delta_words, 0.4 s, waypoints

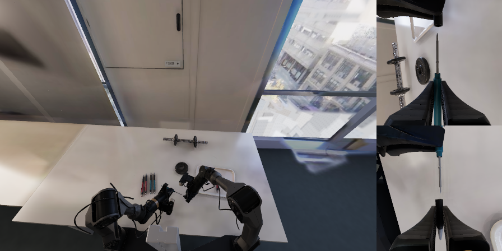R 2 880 303, -43 87 -23, 35 39 85, 9. L -94 883 333, 49 54 68, -21 83 -51, 9. Camera 952, 1 71 71, 100 -1 0

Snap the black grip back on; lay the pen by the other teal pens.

R away 1 tipaway 1 ccw 1 close 9 L right 0 tipaway 0 close 9
